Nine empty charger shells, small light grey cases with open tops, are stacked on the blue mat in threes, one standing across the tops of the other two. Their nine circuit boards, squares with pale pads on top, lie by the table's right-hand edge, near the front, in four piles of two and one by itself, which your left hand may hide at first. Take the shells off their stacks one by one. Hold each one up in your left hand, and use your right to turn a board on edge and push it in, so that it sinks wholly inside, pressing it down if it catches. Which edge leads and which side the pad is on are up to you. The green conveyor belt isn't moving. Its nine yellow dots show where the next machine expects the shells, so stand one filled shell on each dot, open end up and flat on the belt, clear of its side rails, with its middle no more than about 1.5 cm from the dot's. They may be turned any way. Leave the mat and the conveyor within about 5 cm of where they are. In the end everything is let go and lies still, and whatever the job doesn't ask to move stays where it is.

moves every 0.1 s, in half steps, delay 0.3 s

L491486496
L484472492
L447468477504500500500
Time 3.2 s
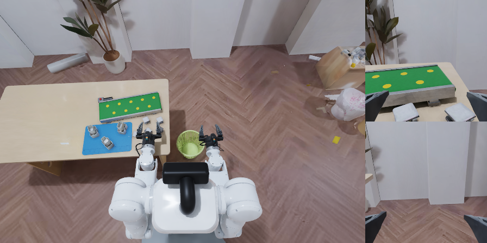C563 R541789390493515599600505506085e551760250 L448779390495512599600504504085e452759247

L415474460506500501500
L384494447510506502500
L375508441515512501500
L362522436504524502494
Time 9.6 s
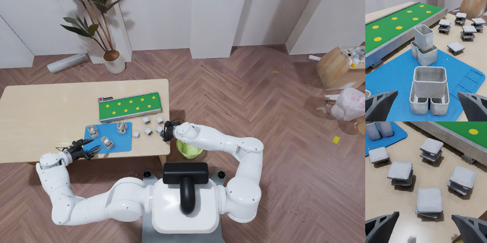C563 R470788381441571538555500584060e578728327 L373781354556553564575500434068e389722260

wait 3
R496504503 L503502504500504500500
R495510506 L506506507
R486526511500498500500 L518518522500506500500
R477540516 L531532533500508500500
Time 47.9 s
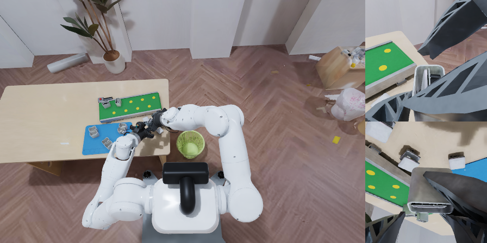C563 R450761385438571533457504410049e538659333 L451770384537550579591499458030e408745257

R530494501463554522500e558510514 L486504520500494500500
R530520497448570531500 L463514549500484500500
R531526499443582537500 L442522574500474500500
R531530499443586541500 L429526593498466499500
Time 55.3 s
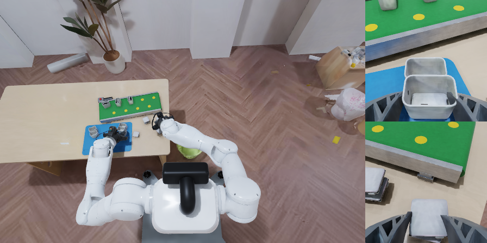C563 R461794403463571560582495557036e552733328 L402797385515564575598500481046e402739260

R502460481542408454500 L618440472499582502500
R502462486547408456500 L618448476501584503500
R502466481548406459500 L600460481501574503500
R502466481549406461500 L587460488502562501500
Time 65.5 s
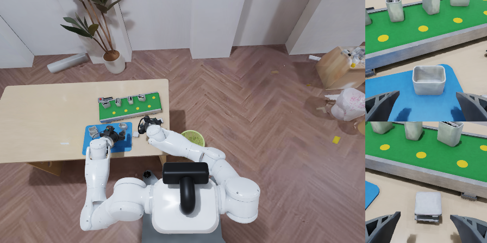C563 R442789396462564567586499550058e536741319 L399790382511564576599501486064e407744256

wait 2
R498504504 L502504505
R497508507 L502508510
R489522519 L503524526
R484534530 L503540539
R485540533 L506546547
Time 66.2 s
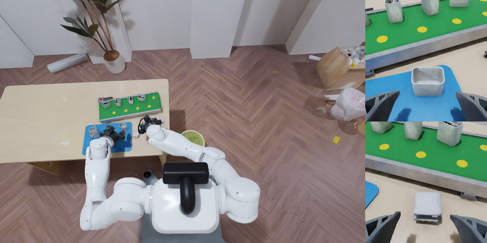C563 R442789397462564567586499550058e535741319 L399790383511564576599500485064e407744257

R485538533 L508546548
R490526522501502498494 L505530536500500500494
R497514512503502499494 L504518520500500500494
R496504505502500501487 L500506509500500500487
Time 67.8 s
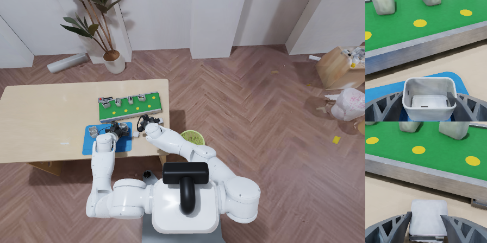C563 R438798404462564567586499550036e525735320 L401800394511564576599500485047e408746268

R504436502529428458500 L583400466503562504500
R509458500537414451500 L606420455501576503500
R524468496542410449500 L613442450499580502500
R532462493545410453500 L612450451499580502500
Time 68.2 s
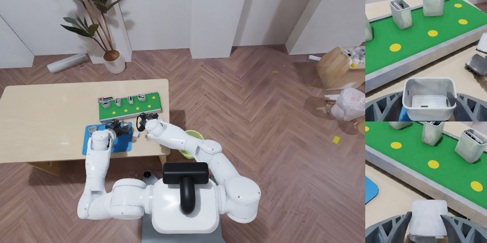C563 R437788403455565561568481571036e533730327 L410786391528564571593500463047e401740267

R536460489547410456500 L600460457501574503500
R538460485548408459500 L590460465502566501500
R539460483549408461500 L560472480502544501500
R538460485552408465500 L534480494502524501500
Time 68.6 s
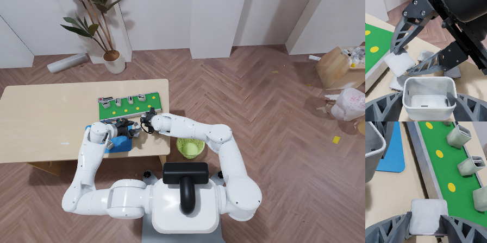C563 R439782401443567547510448585036e543715337 L431775381560564548563499422047e392728271

R538462485552408469500 L514492498500510500500
R539462483553410472500 L504496502
R538460485555410477500
R535462481553408481500
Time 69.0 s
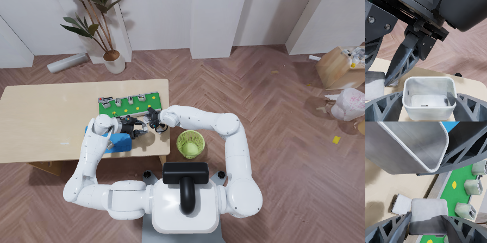C563 R446773396433569527440428536036e551694342 L445769375572565525533500405047e392726280

R537462487554408484500
R537460487556406489500
R536460486554406493500 Le494488499
R535462483554406494500 Le491486500
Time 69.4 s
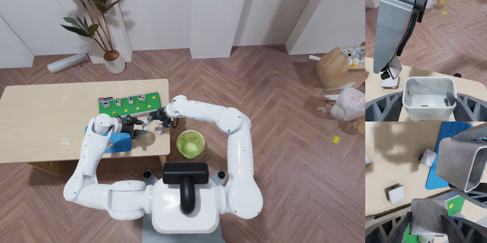C563 R452765391431572508431440459036e552682341 L445769376572565525532500405047e392726281

R527462484553408501500
R524464483552406503500
R503476479542422505500
R480482477535438506500
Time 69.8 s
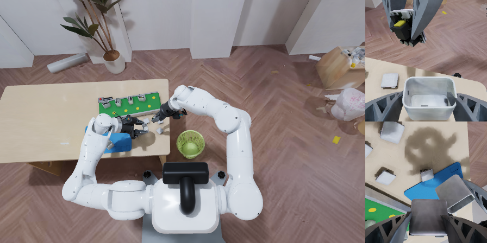C563 R458757386434575490481470406036e548675340 L445769375572565524532500405047e392725281

R456498472519464502500
R440508472506486501500
R441514474
R449512478
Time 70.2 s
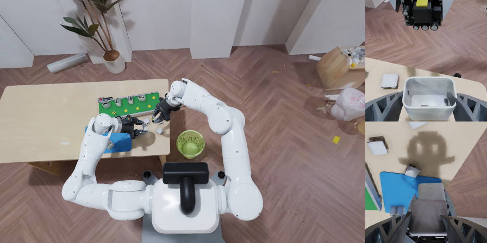C563 R457752381440577479532499405036e541674339 L445769375572565524532500405047e392725281

R468508487
R482504491
R494502499
Le496490500
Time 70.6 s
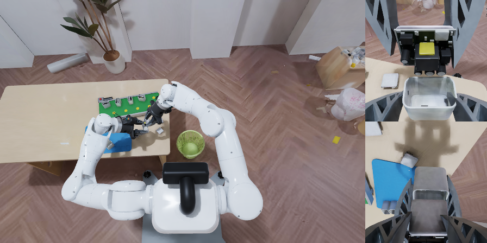C563 R447754377441577478536501407036e534676338 L445769375572565525532500405047e391724281

Le496490500
hold
hold
hold
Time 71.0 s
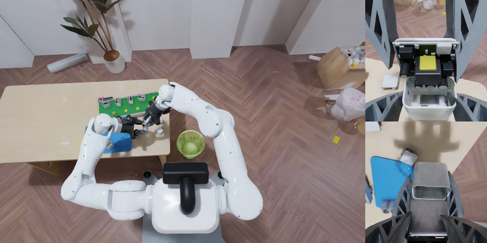C563 R445754376441577478536501407036e533676338 L445769376572564525532500405047e391724281

hold
hold
hold
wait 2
R501502498500502500500
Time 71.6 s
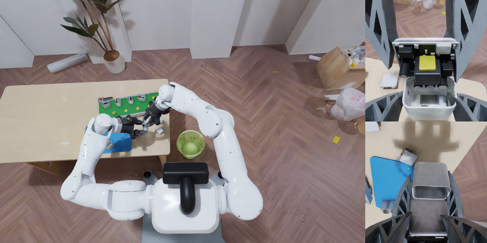C563 R445754376441577478536500407036e533676338 L445769375572565524532500405047e391723281

R499504497500506500500
R502512496
R501520498
R500528500
R500532500
R500522500
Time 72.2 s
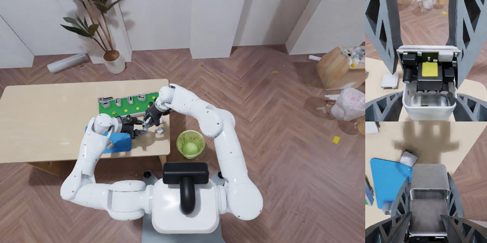C563 R445755376440577479533500406036e534676338 L445769375572565525532500405047e391723281

R502512501
R501504503e509508504
Re509506504
hold
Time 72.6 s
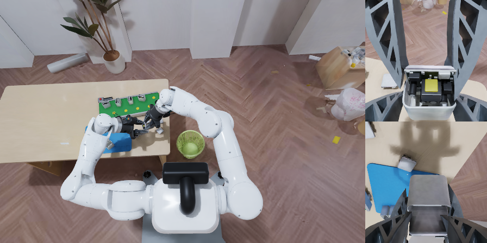C563 R445760376440577479533500406036e533679338 L445769375572565525532500405047e391723281

hold
hold
hold
hold
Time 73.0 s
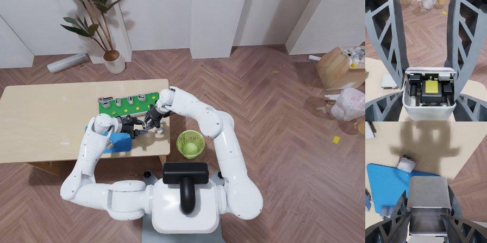C563 R445761376440577479533500406036e534680338 L445769375572565525532500405047e391723281

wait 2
R500502500500500500514
R500502500500500500514
R503500499500500500510
R502496501
R514470504498508499500
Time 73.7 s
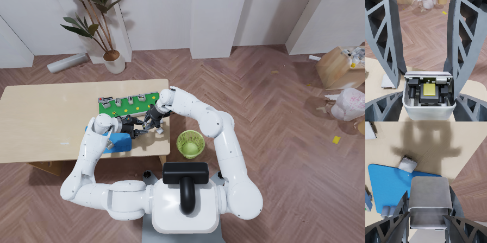C563 R445761376440577479533500406043e534680338 L445769376572565525532500405047e391723281

R524448509494514499500
R520456509477542498500 L501504516500492500500
R509482504462570495500 L502508532500486500500
R509502495451586496500 L507516570500470500500
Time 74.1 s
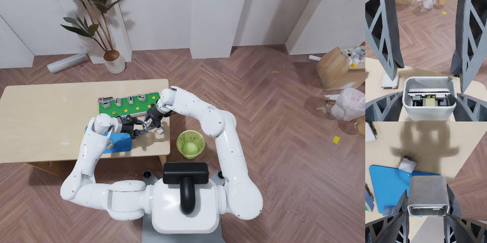C563 R447758376440577480530499404049e537677339 L445769376572565525532500405047e391724282

R512508499445594500500 L506522605500456500500
R521520501440596505500 L510524622501450498500
R526530501438596508500 L511524631501446498500
R530534503437596512500 L512526634501444498500
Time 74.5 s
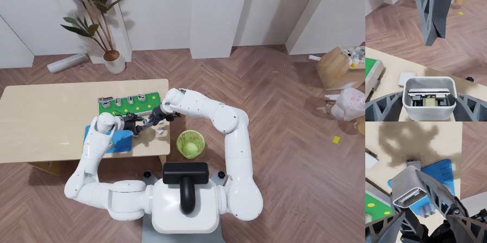C563 R449754380434575494475471408049e548673339 L445772386567565537548501412047e394727285

R526534506439596517500 L512526634501444498500
R527536508440594523505 L512526632499446497500
R528536507440592524505 L512524632499446497500
R528536507440592529500 L511528625501448498500
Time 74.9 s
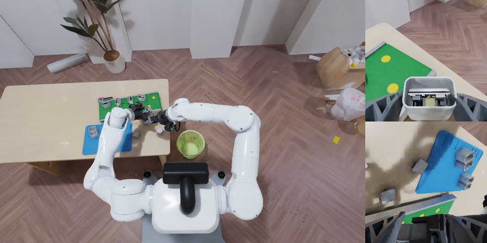C563 R454759383430570513430437467049e561678340 L445778414546565561579502438047e408738296

R525534508443592535500 L511534616499452497500
R526536506445592540500 L510536578499468497500
R525536508444592542500 L507532545499482497500
R525538508447590546500 L499530517498490499500
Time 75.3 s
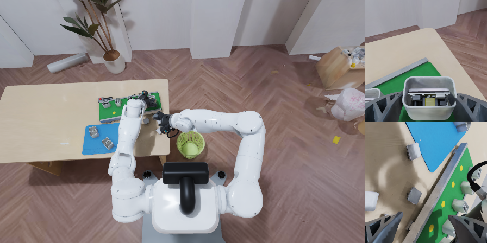C563 R461766387433566533449426544053e571690339 L446784440519564574596502473047e428742312

R524536509452590550500 L502520505
R526540506454588555505 L502510501500500500515
R525540508456588559505 L503504499500500500515
R523538507463578555500e479602437 L504502500500500500510
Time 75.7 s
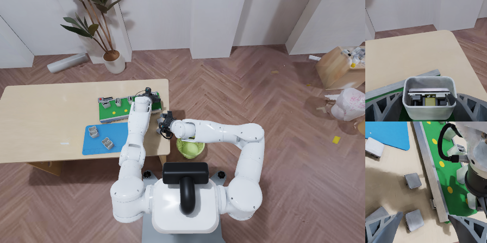C563 R467772391442561553517445582053e576712334 L447790449511564576599500486047e439737321

R518534504469568552500e473578445 L504502500
R514522504481542531500 L503502499
R504516497490520515500
R500504500497508507500
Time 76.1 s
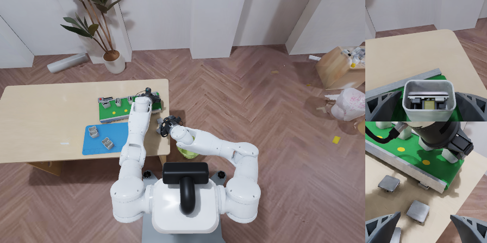C563 R472778394455557569577486562058e574736323 L447791449510564576599501486060e439737322

R499504497
hold
hold
hold
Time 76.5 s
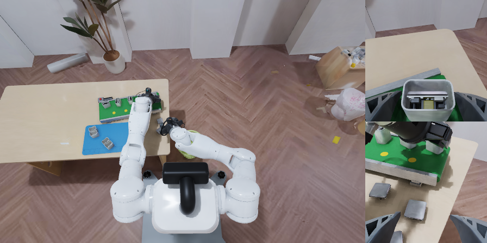C563 R473781394458556571586499551058e571741318 L447791449510564576599501486060e439737321

R493506501496504498500 L499488493
R488508503495506497500 L498474486
R466532506486514493500 L492458479502492501500
R454558513478520490500 L493450472503488499500
R452554508480516491500 L491468473508486497500
R470544508486514493500 L480492477510482498500
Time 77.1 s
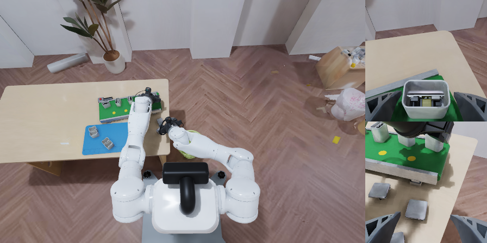C563 R472783395462560571588499547058e567742319 L447787447509565576599501487060e438740319

R485520508493508497500 L450510452512480499500
R494504504 L426508432518482500500
R501498503 L401516411517480501500
R499498502 L395516404515480501500
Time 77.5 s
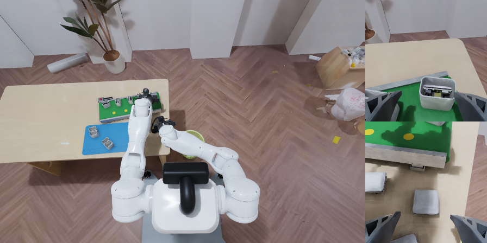C563 R464793396473570566593500538058e552743320 L442781441500560580600501499060e438747310

L393514403511480501500
L392514402506480501500
L393512405502480501500
L391514404500480500500
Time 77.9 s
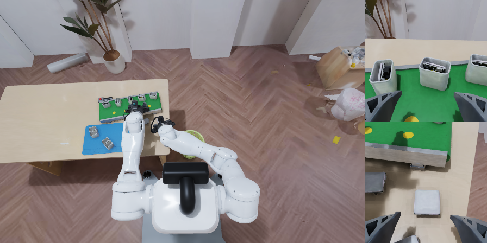C563 R464793396474570566593500537058e550743320 L423783425489550586599500513060e434756291

L393512405498480499505
L393512403494480499505
L393510403490482498500
L391510404486482496500
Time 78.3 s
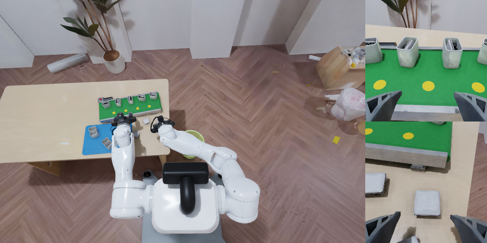C563 R464793396474570566593499537058e550743320 L402785406477548584596500527061e430758274

L393510405485488495500
L394508407485492495500
L402508413486496496500
L414508424488498497500
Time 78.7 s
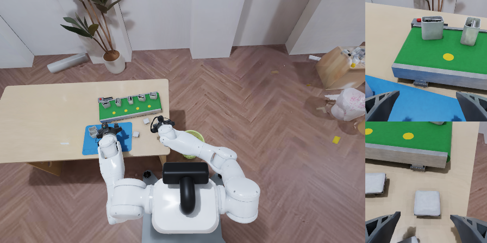C563 R464793397474570566593499537058e550743320 L383787389468554578592500538064e427757264

L443508448492498498500
L469506472e472478480
L492506489e481484489
L496504494
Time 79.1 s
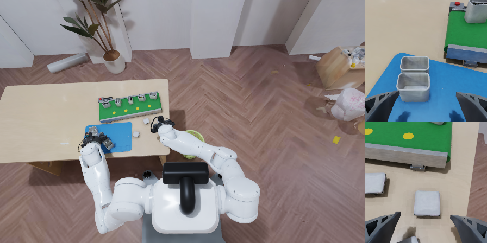C563 R464793397474570566593499537058e550743320 L363788371468563571591500541064e419752255

hold
hold
hold
R499504502 L498508504498502499500
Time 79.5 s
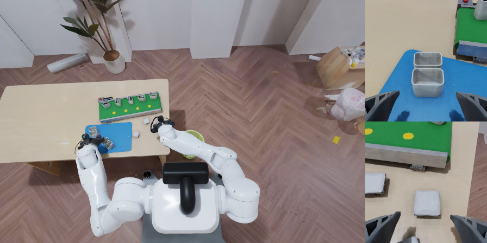C563 R464793397474570566593499537058e550743320 L360789369468563570591500541064e416750253

R497508505500502500500 L495512506
R491524518 L488526525
R487536527502502501500 L483540541
R490542531 L481546544
R490542531 L481544544
R494526522501502498494 L487530532500500500494
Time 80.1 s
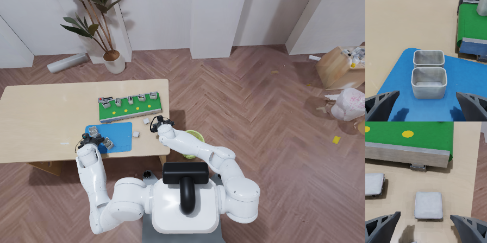C563 R463796399474570566593500536058e547742321 L359793372469564570591500541064e414749256

R498514513501502498494 L493516519500500500494
R496504505502500501487 L496504509500502500487
R498500504500500500487 L500498504500502500487
R499500502500500500487 L499496502500500500487
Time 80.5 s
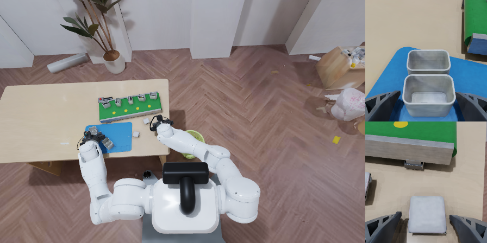C563 R461803404476570567594499535054e542741321 L356801378469564570591500541061e413749264

R499500502500500500487 L501498503500500500487
R500500500499500502487 L499498502502500501487
R500500500499498502487 L499498502502500501494
R500500500500500500494 L500500500500500500494
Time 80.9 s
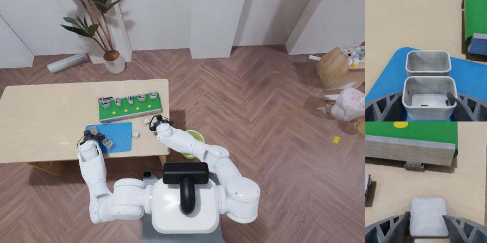C563 R461803404476570567594499535038e541740321 L355801379469564570592500540047e412749264

R500500500500500500494 L500502500500500500494
R498500499500500500494 L500500500500500500504
R500500500500500500504
hold
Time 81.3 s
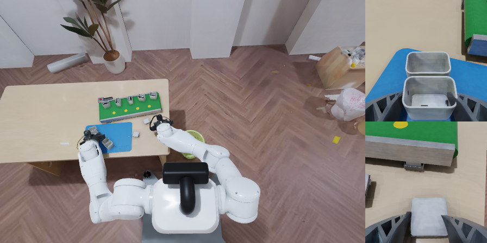C563 R461803404475570567594499535037e541740321 L355801379469564570592500540047e412749264

hold
R501484498502494496500 L506488501500502500500
R499468497503490495500 L511474501500504500500
R496430494510464483500 L540438499500522500500
R494402488515440469500 L570408498500538500500
R495410491526418459500 L599414496501556503500
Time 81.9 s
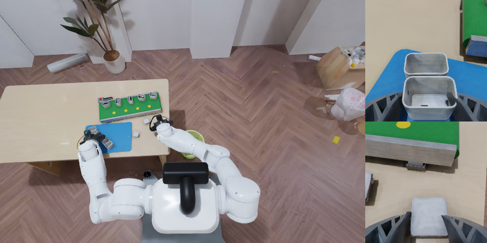C563 R461802404475571566593498538037e543739323 L356799379470564570592500539047e411748263

R493432488533406454500 L622440494499566502500
R503456484537404449500 L632466488497570501500
R502454486540402453500 L635474491499572502500
R502458486543402456500e520358538 L634482488498572504500
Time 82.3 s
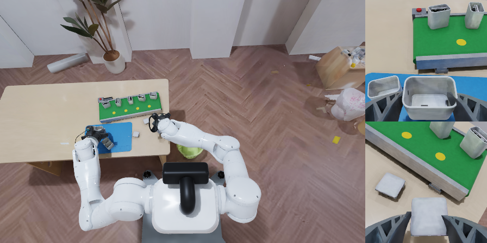C563 R458786400460570559562473574037e553728331 L373784380494564577600499509047e404741257

R503458488547402458500 L631480489498570504500
R504460486551402462500 L633480490497570501500
R501460485552404465500 L633476495499572502500
R501464480552404469500 L628474497501570503500
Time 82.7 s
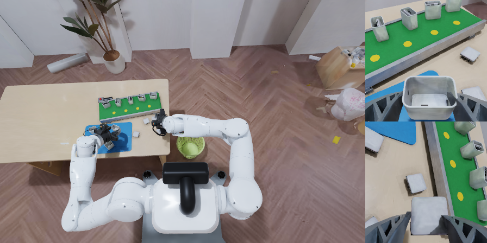C563 R457778396444570544488440579037e560703340 L402777378533564570591500458047e395729256

R500460482554402475500 L626472496501568503500
R503462488556404480500 L606474500501558503500
R499462488557406483500 L586476506502546501500
R498462486559406488500 L550484506503526499500
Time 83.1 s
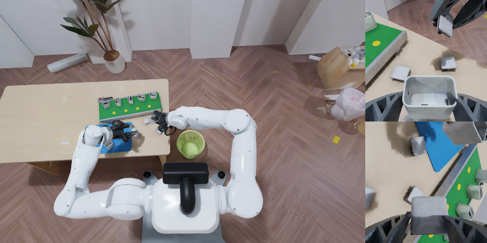C563 R456770391433570525433428521037e559685341 L430773375563565544558499418047e389723268

R498460486559404493500 L522490506503510499500
R500464487556406498500 L504498502
R497462488557406501500
R492466485557406505500
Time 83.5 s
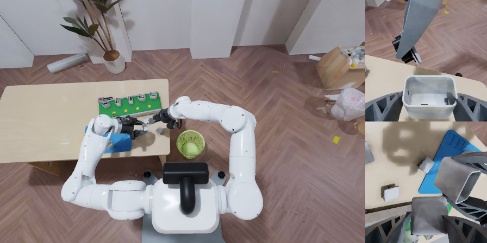C563 R455762386429570504441443442037e554677340 L445770375572565526533500406047e391725280

R486466482556406509500
R474480481544424510500
R464494478533442509500
R459508478517468506500
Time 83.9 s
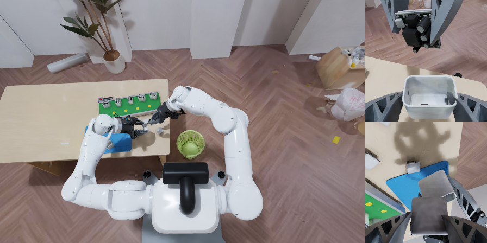C563 R453754381431570483501477403037e545675340 L445770375572565525533500405047e391725281

R461512484505490503500
R475512488 Le496490505
R486506493 Le496488505
R494502499
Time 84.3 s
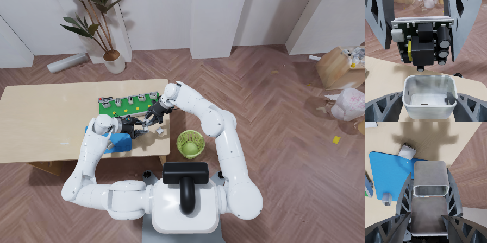C563 R447753377435571473535497406037e535679339 L445770375572565525533500405047e391724281

hold
hold
hold
hold
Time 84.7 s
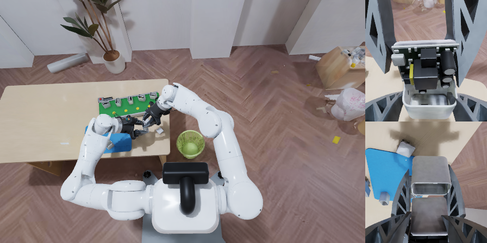C563 R444754376435571473536498407037e533680338 L445770375572565525532500405047e391723281

hold
hold
hold
R503500499500502500500
R505500498500506500500
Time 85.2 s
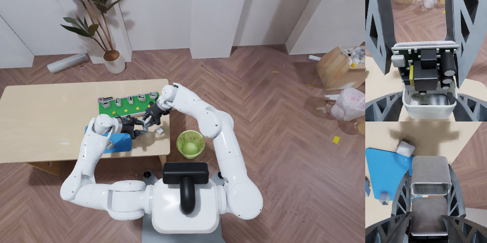C563 R444754376435571473536498407037e533680338 L445770375572565525533500405047e391723281

R507502499500506500500
R506506501
R503516499
R503524499
R502528501
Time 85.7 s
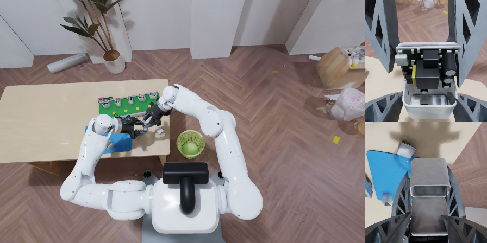C563 R445755376434571475533498406037e535679339 L445770375572565525533500405047e391723281

R500526500
R500516500
R500510500
R499504502e510506502
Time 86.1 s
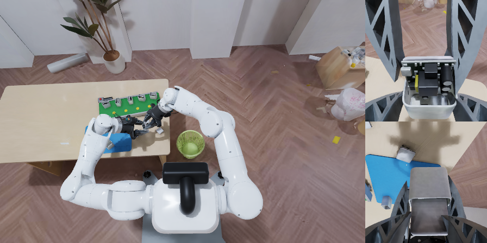C563 R445759376434571475533498406037e535681339 L445770375572565525533500405047e391723281

Re510504502
hold
hold
hold
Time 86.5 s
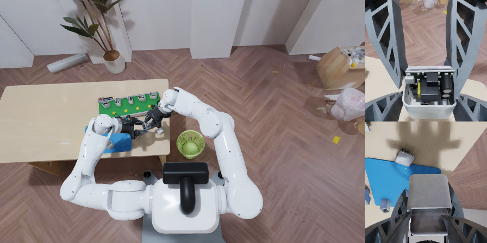C563 R445761376434571475533498406037e535683339 L445770375572565525533500405047e391723281

R501500503500502500514
R502502501500502500513
R503500499500500500509
R503496499
